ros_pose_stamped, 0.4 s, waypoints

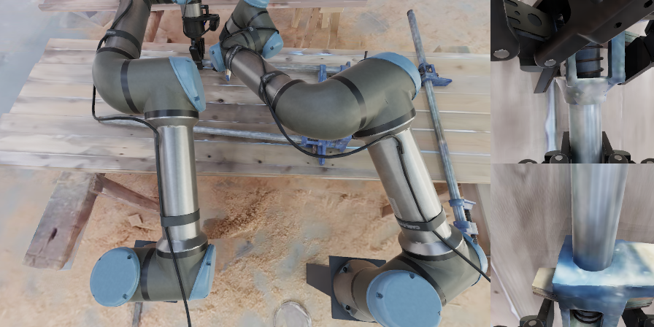R 767 200 42, 0 51 -86, -100 0 0, 64. L 762 266 32, -43 -3 -90, -90 1 43, 26. Camera 67 -1 758, 36 7 -93, 8 -100 -4
right_pose: {position: {x: 0.7671, y: 0.2001, z: 0.0423}, orientation: {x: -0.681, y: 0.683, z: 0.189, w: 0.187}}
right_gripper: {position: 0.0637}
left_pose: {position: {x: 0.7622, y: 0.2664, z: 0.0319}, orientation: {x: 0.689, y: -0.690, z: -0.143, w: 0.167}}
left_gripper: {position: 0.0258}

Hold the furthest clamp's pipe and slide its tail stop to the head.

right_pose: {position: {x: 0.7668, y: 0.2027, z: 0.0400}, orientation: {x: -0.680, y: 0.682, z: 0.191, w: 0.189}}
right_gripper: {position: 0.0237}
left_pose: {position: {x: 0.7622, y: 0.2665, z: 0.0318}, orientation: {x: 0.689, y: -0.690, z: -0.143, w: 0.167}}
left_gripper: {position: 0.0000}
